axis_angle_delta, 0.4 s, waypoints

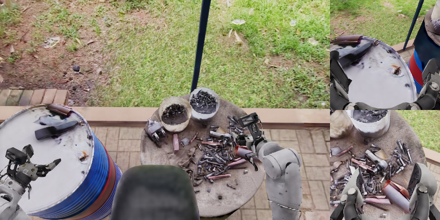R 466 -338 181, 73 28 -62, 38 -92 3, 79. L 354 445 207, 89 -37 -25, -38 -92 1, 121. Camera 64 -34 1136, 46 2 -89, 2 -100 -1

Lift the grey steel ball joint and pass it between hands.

right position: 1.8 2.9 -4.3; rotation: -0.41 0.39 0.82 27.0; gripper: 3.7
